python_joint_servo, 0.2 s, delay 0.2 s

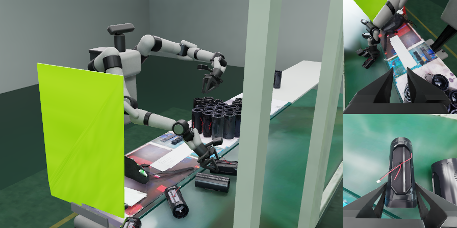R joints -29 9 -19 -63 19 37 -9, 657 -120 38, 67 26 -70, 35 -93 -1, 63. L joints -47 64 -36 -102 28 -15 -85, 437 142 295, -17 -69 -71, -86 45 -24, 32. Camera 1313 -1445 828, -53 77 -34, 82 57 0
right.servo_j([-0.499, 0.156, -0.326, -1.104, 0.327, 0.640, -0.152])
right.gripper.move(0.063)
left.servo_j([-0.820, 1.113, -0.627, -1.780, 0.483, -0.269, -1.475])
left.gripper.move(0.032)

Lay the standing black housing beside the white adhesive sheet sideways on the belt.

right.servo_j([-0.517, 0.139, -0.313, -1.079, 0.321, 0.658, -0.131])
right.gripper.move(0.022)
